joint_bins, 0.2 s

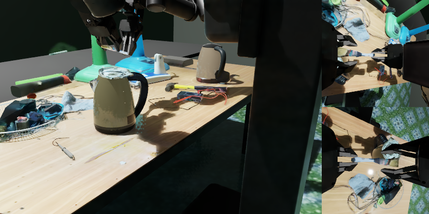R joints -46 -19 65 -109 25 62 82, 373 56 247, -9 38 -92, 97 23 0, 17. L joints -15 62 -25 -135 23 55 -49, 355 159 278, 14 -58 -80, -97 -23 0, 49. Camera -443 951 436, 55 -76 -33, -81 -59 0

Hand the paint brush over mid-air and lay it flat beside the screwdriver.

128 128 128 128 128 128 128 0 127 127 127 128 128 129 128 17
